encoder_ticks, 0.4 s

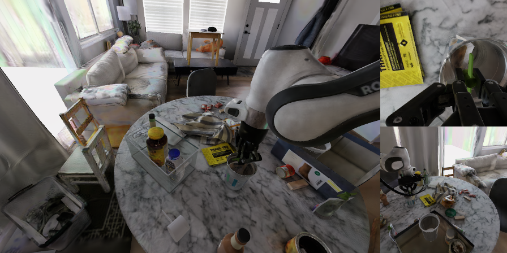R joints 6 14 -2 -125 0 141 -57, 558 37 124, -1 -1 -100, -87 50 0, 18. Camera 431 387 515, 59 -52 -62, -63 -78 5
2117,2213,2022,626,2053,3652,1401,18

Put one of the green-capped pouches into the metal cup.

2117,2215,2022,626,2061,3656,1393,0
